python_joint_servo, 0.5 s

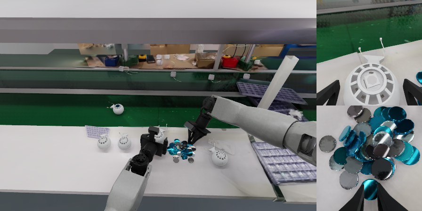R joints -68 -31 91 60 -21 14 81, 621 -102 14, -41 40 -82, 79 61 -9, 17. L joints 0 11 -19 -99 10 26 0, 632 65 31, 88 -32 -34, -34 -94 1, 83. Torso joints -380. Base. Camera 156 57 672, 74 1 -67, 1 -100 0
right.servo_j([-1.190, -0.539, 1.588, 1.041, -0.373, 0.242, 1.422])
right.gripper.move(0.017)
left.servo_j([0.005, 0.184, -0.327, -1.729, 0.180, 0.453, -0.003])
left.gripper.move(0.083)
torso.move(-0.380)
base.move(0.000, 0.000, 0.000)

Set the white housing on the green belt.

right.servo_j([-1.190, -0.539, 1.588, 1.041, -0.373, 0.245, 1.422])
right.gripper.move(0.014)
left.servo_j([0.005, 0.182, -0.329, -1.729, 0.179, 0.451, -0.003])
left.gripper.move(0.045)
